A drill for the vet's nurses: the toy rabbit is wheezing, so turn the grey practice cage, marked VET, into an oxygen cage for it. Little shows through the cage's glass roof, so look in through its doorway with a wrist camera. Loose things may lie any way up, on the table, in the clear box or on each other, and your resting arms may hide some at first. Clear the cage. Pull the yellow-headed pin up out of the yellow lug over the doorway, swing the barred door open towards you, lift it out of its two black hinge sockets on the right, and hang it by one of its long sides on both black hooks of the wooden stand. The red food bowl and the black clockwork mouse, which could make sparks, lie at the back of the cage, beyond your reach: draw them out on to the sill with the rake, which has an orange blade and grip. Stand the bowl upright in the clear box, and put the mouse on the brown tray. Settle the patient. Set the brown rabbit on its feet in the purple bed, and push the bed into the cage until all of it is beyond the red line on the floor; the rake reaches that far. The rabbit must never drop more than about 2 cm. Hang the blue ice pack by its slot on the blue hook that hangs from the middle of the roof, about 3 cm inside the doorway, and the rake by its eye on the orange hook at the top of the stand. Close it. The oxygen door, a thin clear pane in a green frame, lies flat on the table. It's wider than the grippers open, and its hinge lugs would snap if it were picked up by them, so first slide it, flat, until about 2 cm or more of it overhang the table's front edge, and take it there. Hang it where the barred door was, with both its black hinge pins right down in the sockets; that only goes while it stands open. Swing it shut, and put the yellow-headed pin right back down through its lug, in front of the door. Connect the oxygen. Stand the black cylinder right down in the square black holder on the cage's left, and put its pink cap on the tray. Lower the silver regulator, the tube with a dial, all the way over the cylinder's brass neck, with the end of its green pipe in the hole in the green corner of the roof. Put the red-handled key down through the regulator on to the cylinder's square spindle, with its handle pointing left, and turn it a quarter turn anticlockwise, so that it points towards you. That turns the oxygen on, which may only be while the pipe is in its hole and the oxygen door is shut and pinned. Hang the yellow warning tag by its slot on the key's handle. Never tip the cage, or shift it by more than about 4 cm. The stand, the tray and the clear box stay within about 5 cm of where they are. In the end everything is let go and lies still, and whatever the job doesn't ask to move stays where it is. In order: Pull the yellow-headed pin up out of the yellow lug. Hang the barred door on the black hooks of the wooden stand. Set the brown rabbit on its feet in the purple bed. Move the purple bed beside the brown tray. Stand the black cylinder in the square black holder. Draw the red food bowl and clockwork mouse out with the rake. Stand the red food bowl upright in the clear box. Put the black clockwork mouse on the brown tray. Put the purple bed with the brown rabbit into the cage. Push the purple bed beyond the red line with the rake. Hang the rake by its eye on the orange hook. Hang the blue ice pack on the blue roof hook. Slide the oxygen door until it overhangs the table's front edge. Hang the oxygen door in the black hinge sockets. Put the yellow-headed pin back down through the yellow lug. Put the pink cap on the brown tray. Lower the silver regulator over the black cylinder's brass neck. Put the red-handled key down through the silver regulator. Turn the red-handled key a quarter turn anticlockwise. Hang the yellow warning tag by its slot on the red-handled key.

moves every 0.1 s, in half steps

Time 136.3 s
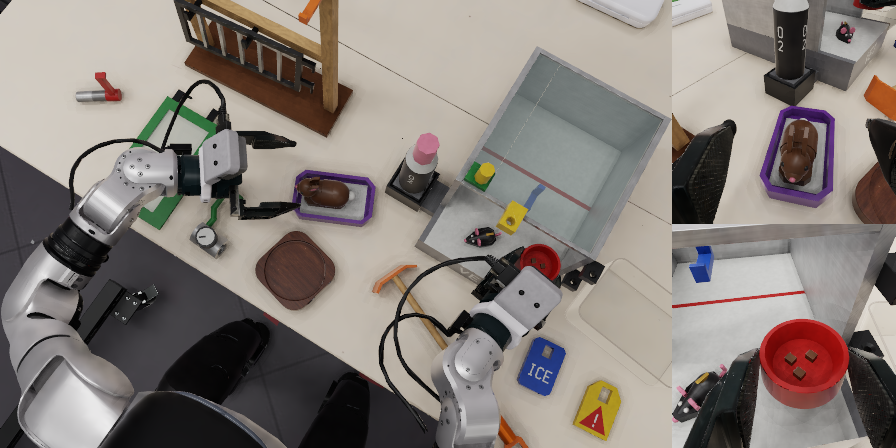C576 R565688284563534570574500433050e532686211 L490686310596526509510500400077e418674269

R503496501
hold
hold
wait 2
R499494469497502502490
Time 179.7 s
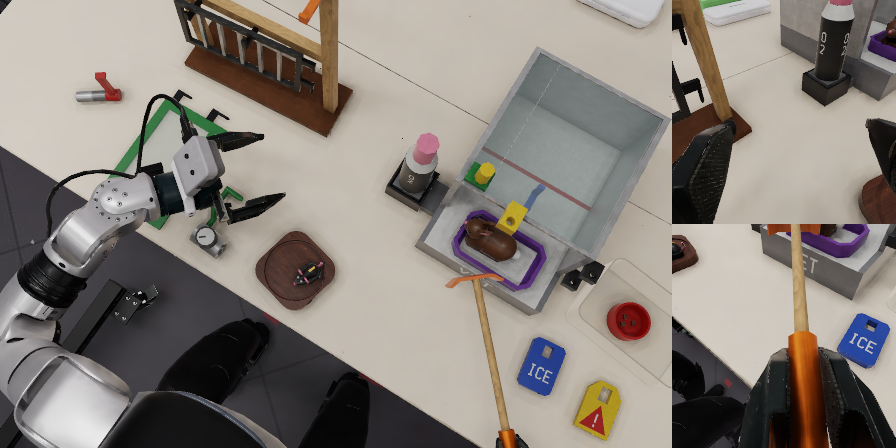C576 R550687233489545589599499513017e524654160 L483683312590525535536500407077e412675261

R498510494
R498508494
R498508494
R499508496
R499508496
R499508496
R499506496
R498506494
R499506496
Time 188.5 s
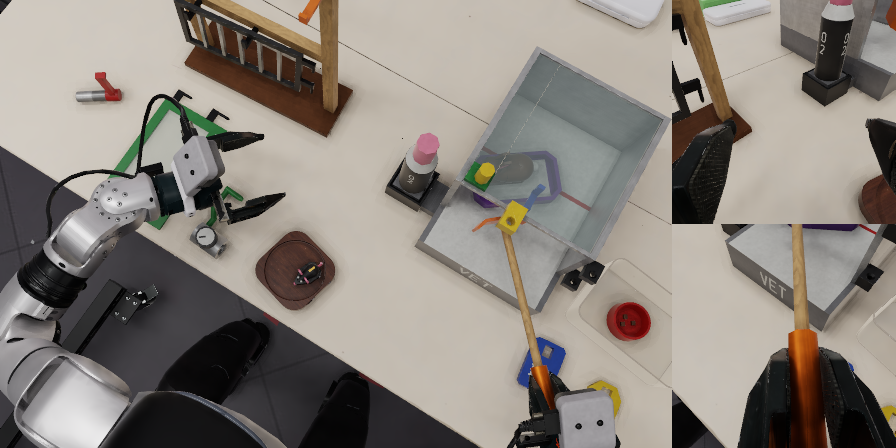C576 R559680250490559580599496515017e542651174 L483683312590525535536500407077e412675261

R499500510
R499502503
hold
hold
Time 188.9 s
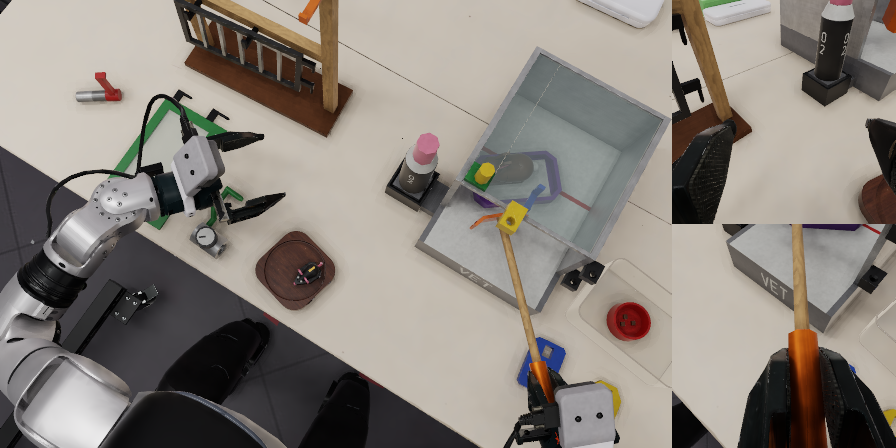C576 R558680251490560580599497515017e543651175 L483683312590525535536500407077e412675261

hold
hold
R489516502498512501490
R481532503498522501490
R468540506497526502490
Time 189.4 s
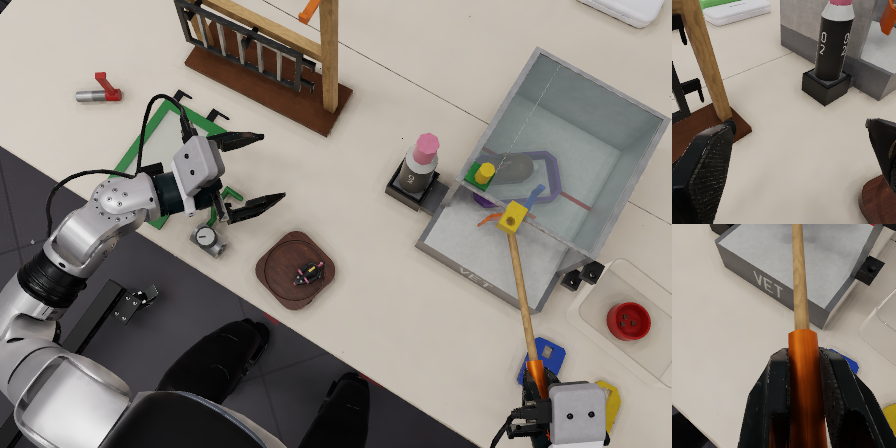C576 R558683251497560580600498506017e542653175 L483683312590525535536500407077e412675261

R469540508497524502490
R478526517497520502490
R485514524497516502490
R485508536497520502490
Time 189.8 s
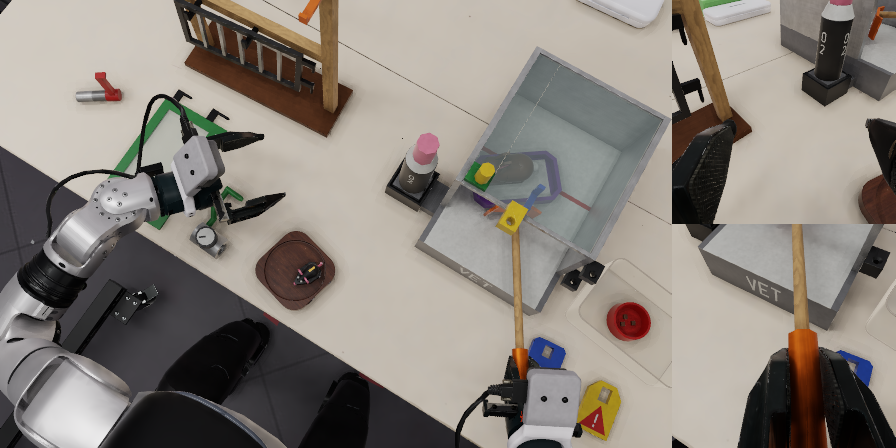C576 R555686256508560580600497493017e543657177 L483683312590525535536500407077e412675261

R484512541498524504490
R472522542502530503490
R463532538507534503490
R459536539508536502490
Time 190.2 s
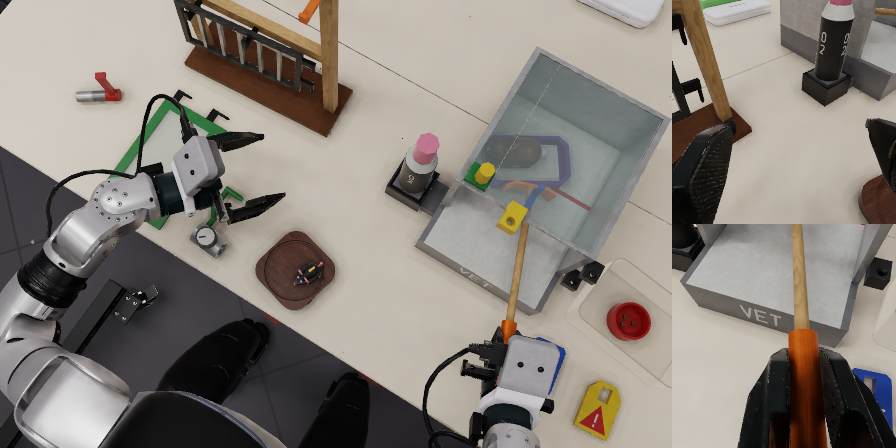C576 R552688264523557579596498473017e545663185 L483683312590525535536500407077e412675261

R462530541509534499490
R476520547504528499490
R490514550500522500490
R501508545499516498490
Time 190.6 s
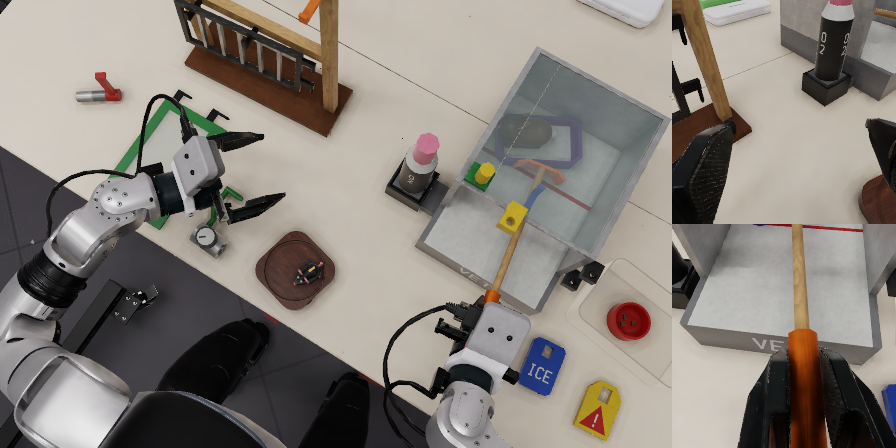C576 R549690273537553576590499457017e544673197 L483683312590525535536500407077e412675261

R500510533497514499490
R499504520499506498490
R499500510
R511494481501486497490
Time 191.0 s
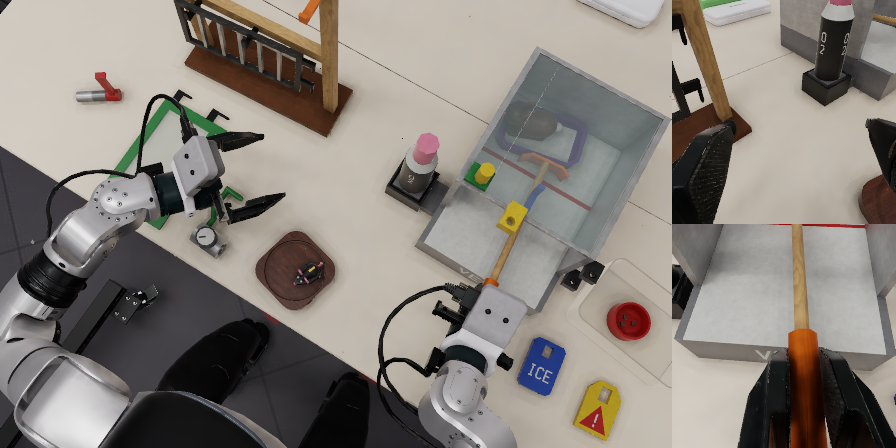C576 R549692275539555574589499454017e544673200 L483683312590525535536500407077e412675261

R520492458501474497490
R526486440502464496490
R519482442506460498490
R516476440506458498490
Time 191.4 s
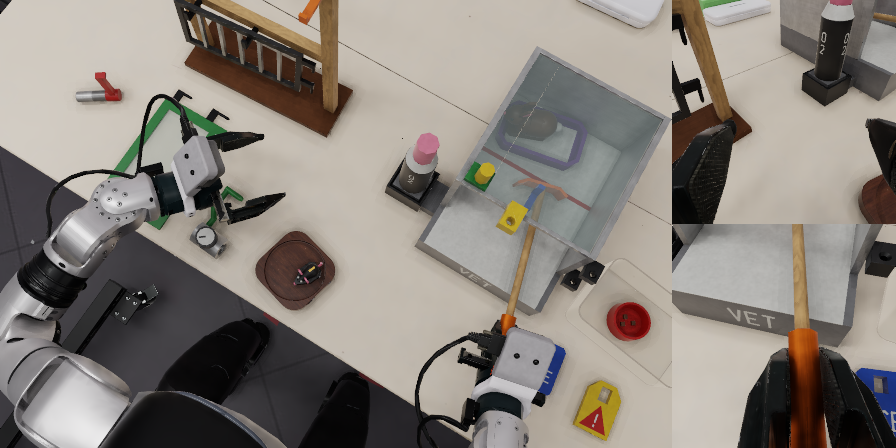C576 R554693263524557579596499471017e544664184 L483683312590525535536500407077e412675261

R514470438507458496490
R511468459508470495490
R514466462510472493490
R514468462510472493490
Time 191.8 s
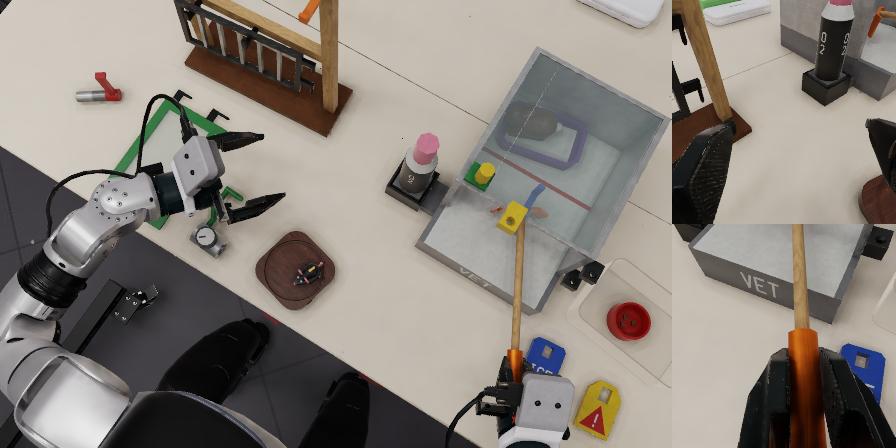C576 R555691253508557582599501490017e540657174 L483683312590525535536500407077e412675261

R517476453507474493490
R512476475507482493490
R510480479506484494490
R507488478502486496490
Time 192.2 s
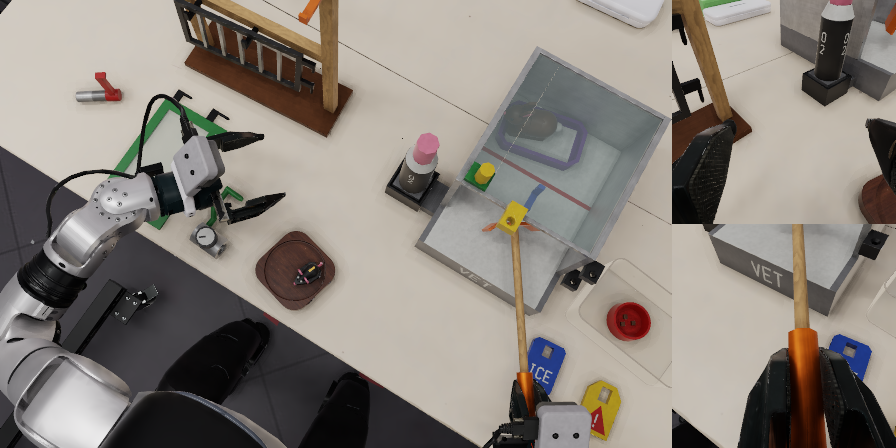C576 R557688247499555584600500501017e537655170 L483683312590525535536500407077e412675261

R509492473502488496490
R507492478502490496490
R507492481502490496490
R505494482501490497490
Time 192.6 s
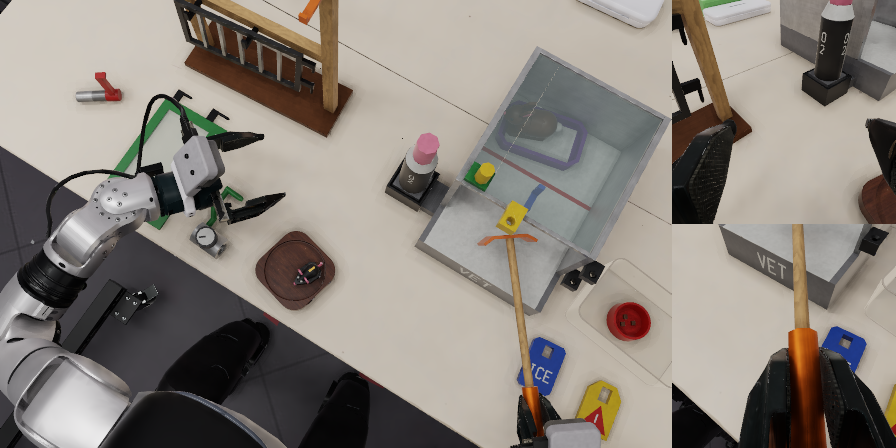C576 R558687244494554584600499508017e536654168 L483683312590525535536500407077e412675261

R505496482501492497490
R505496482501492497490
R505498485501494497490
R503498491
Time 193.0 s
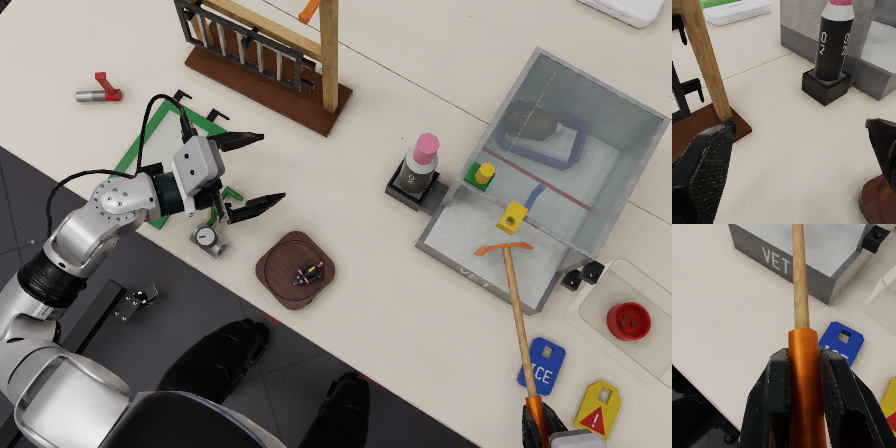C576 R558687241491554583599499512017e535653168 L483683312590525535536500407077e412675261

R501498494
hold
hold
hold
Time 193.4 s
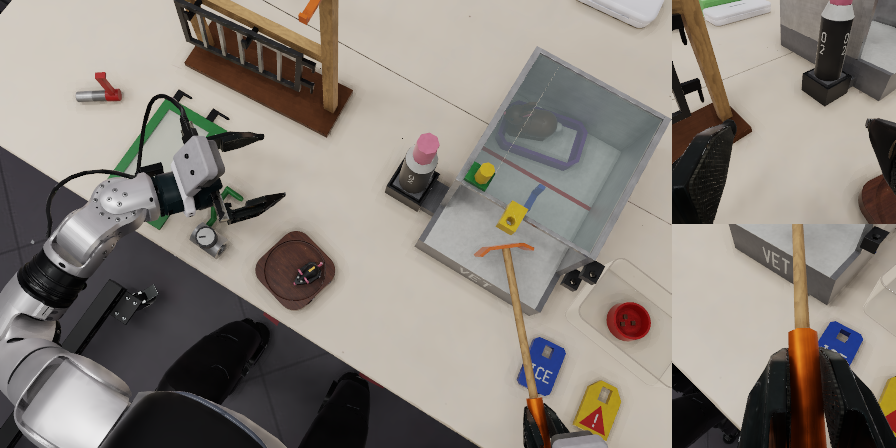C576 R558686241491554583599498512017e535653167 L483683312590525535536500407077e412675261

hold
hold
hold
hold
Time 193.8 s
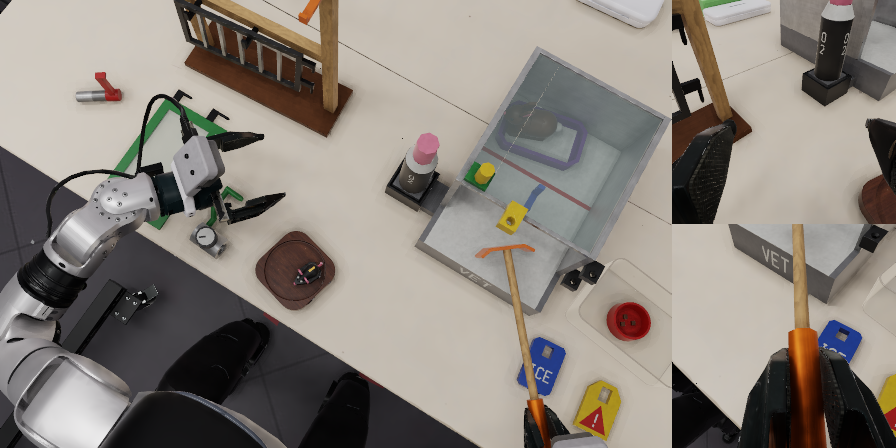C576 R559686241491554583599498512017e535653167 L483683312590525535536500407077e412675261

R474502515498492511490 L506472487514502503460
R450502530497484521490 L511444476528504503460
R449504528496486524490 L511444476528504503472
R442508528495484529490 L512452475531502504491
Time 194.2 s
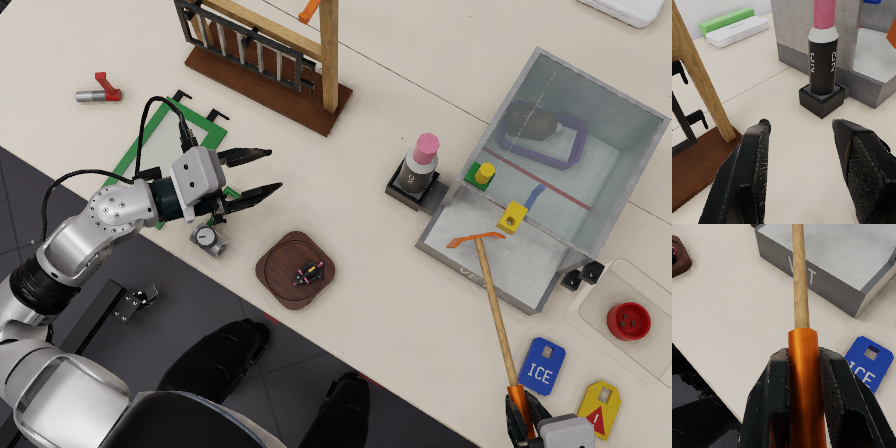C576 R552686245480554582598506520017e538653170 L484676309591521536534512407036e411673260

R435508533493482533490 L513458472538502506500
R450506526495486525490 L509470477530502506500
R446510523491486527490 L509482477532502505500
R439510530492484532490 L511492473537502505500
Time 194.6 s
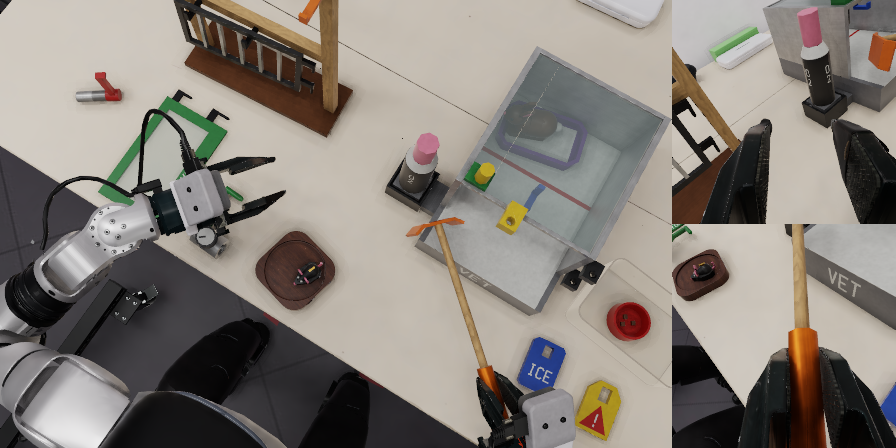C576 R543686251464551578593520530017e542652174 L486672305590518539532530410035e409673258

R449506524493486526490 L512496478529504505500
R448514519490486528490 L514498474531504504500
R441514527489484531490 L514502470535504506500
R427510538490478535490 L517504460545506507500
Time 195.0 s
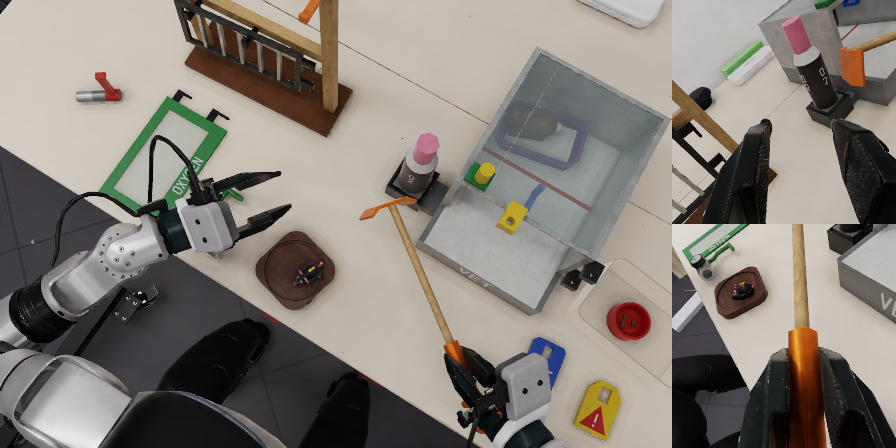C576 R534685258449545573586533540017e546655182 L488672300591513540530548418035e408673255

R421518533485478539490 L520502458547506505500
R422520530483476540490 L522500457547506505500
R422518530484476537490 L521500455545508507500
R448516515488484525490 L515500469531506504500
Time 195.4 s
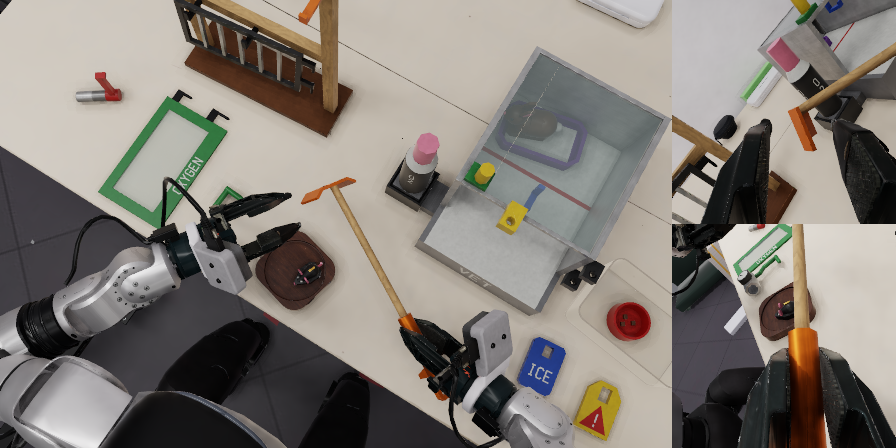C576 R521686265431536563571552548017e549662192 L490672295591506540525569432035e408674253

R472512501489492512490 L514502467531506504500
R493506497493496504490 L516504463535506506500
R494500499 L518506455540506507500
R496498501 L520504454545506507500
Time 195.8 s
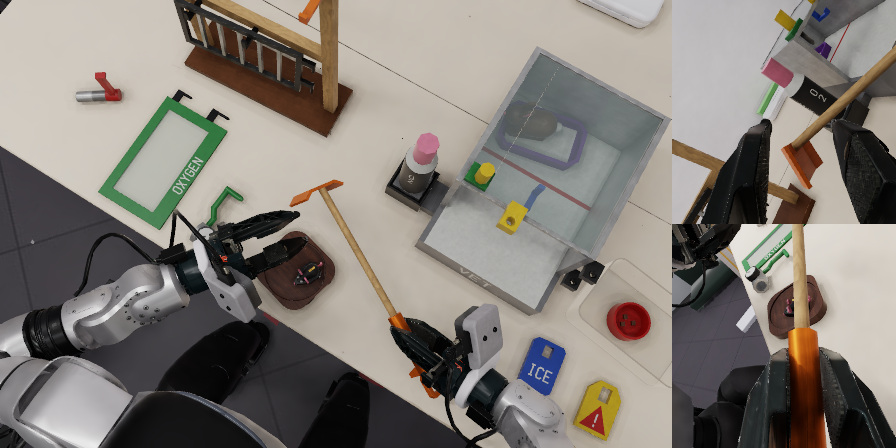C576 R519688265429535561568556548017e549664194 L493673289592501539521583448035e408674252

R497498499 L519504452545506507500
R497498499 L519504452545508507500
R497498499 L519504452545508507500
R496498501 L519504452545508507500
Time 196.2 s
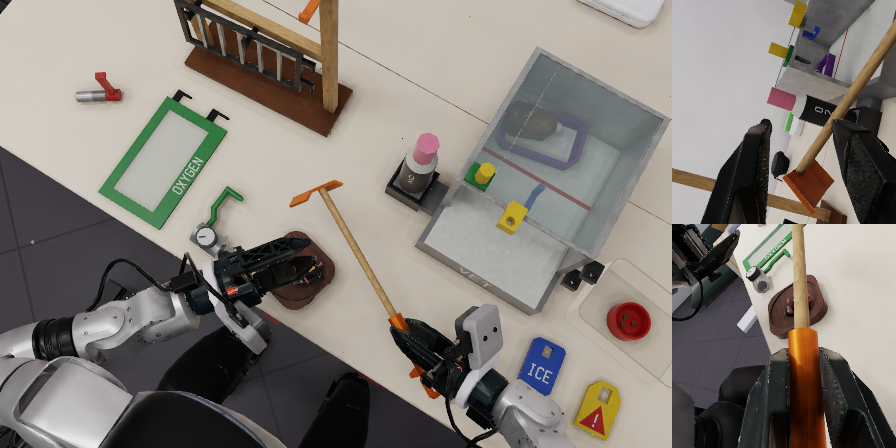C576 R519688264429535560568556548017e549664194 L496673283594494535516595472035e408675250

R496498501 L520508454543506508500
R497498499 L520508454543506508500e514520477
R497498499 L518524455544506505500e516522473
R496498501 L516538456542506506500
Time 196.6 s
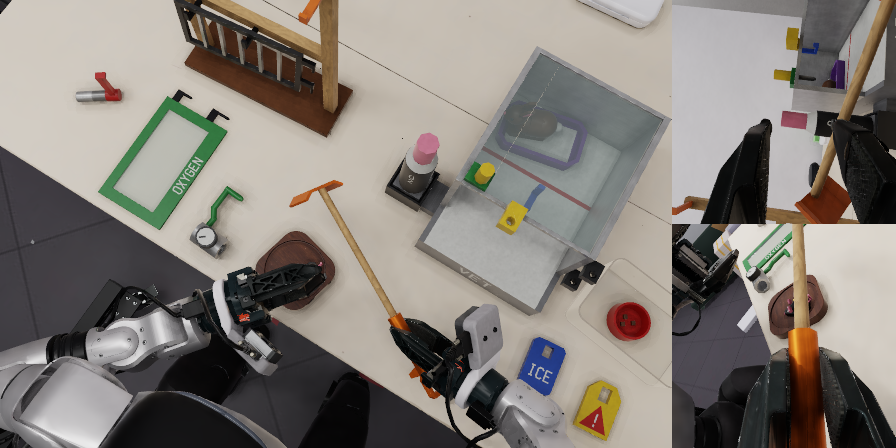C576 R519688264429535560568556548017e549664194 L498675277594489531513599498035e410678247

R496498501 L514538462529506507500
R497498499 L511536469519506504500
R497498499 L509532473514504503500
R496498501 L508532476511504502500
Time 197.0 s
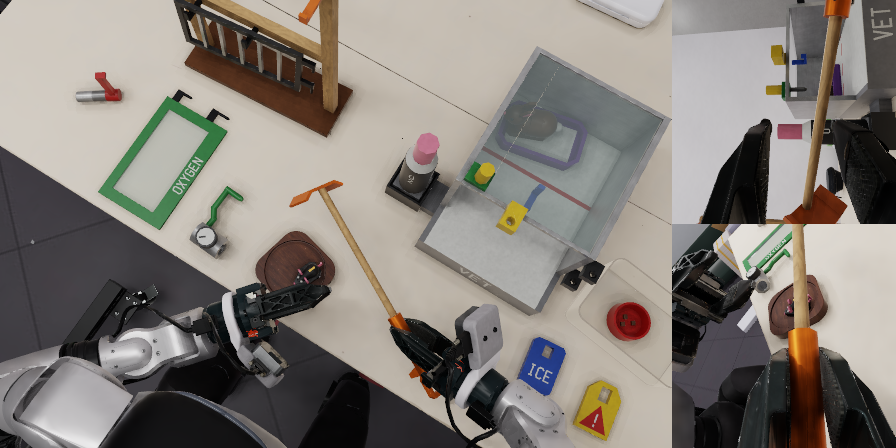C576 R519688264429535560568556548017e549664194 L500681273595488528509599512035e412680245

R497498499 L507526478510504501500
R496498501 L506522480507504500500
R496498501 L506518480506504501500
R497498499 L507516481506504501500
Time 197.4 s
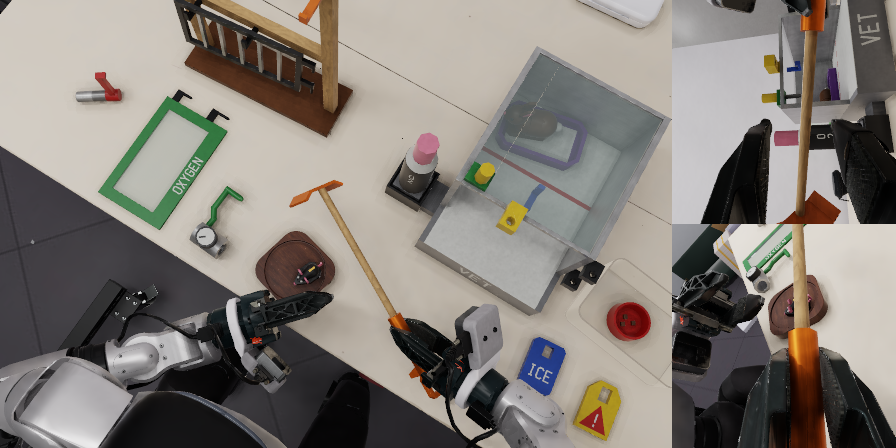C576 R519688264429535560568556548017e549664194 L501684271596487526508598517035e413681244

R497498499 L507516481506504501500
R496498501 L505516482504502499500
R497498499 L505510485
R497498499 L504504488
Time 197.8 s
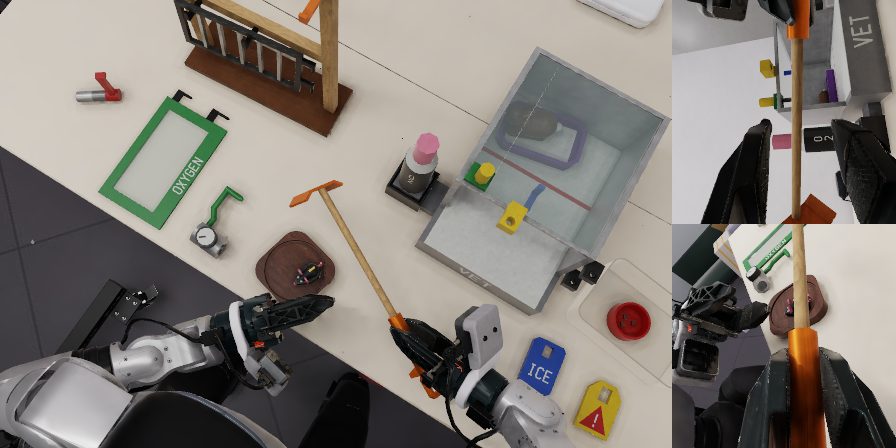C576 R519688264429535560568556548017e549664194 L501687271596487525508598520035e414681244

R497498499 L504502488
R497498499 L504500488
R496498501 L504498488
L504498488
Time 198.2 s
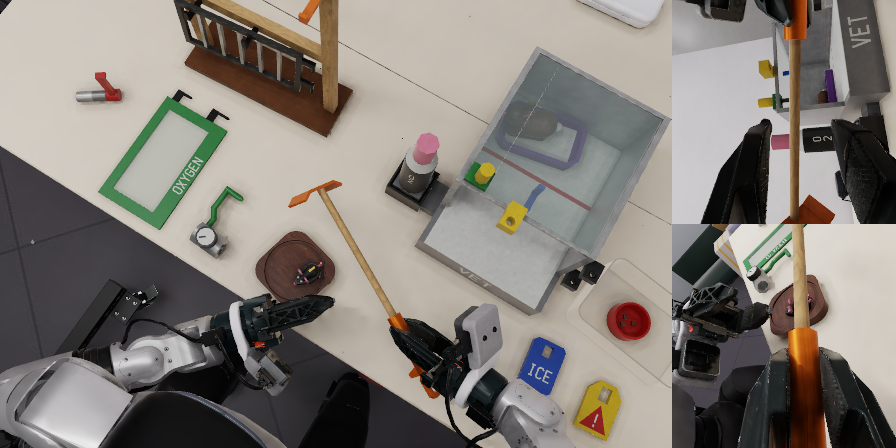C576 R519688264428535560568556548017e549664194 L501687271596487526507598520035e414682244

L504498488
L504498488
L504498488
L504498488
L502498489
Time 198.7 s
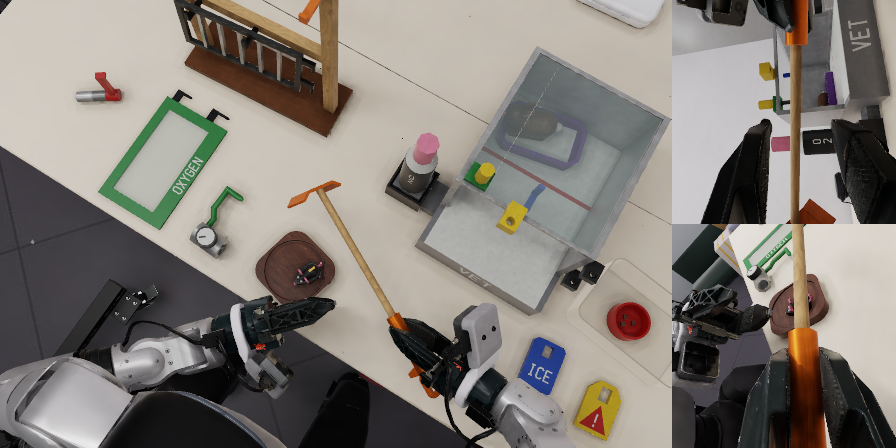C576 R519688264428536560568556548017e549663195 L501687270596487525508598520035e414682244

L501498494
L499498496
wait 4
L522496505
L543494510
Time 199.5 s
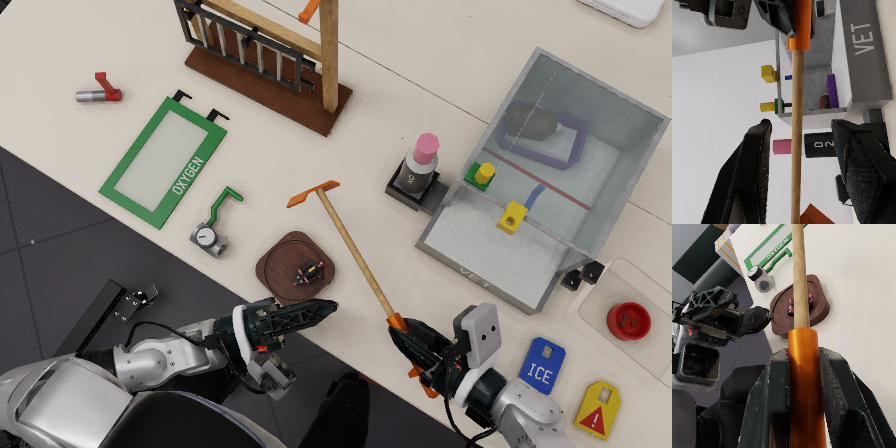C576 R519687265428535560567556548017e549663195 L503686270596486525510598520035e415683244

L558494515
L554504513501500504500
L539506508
L532508505
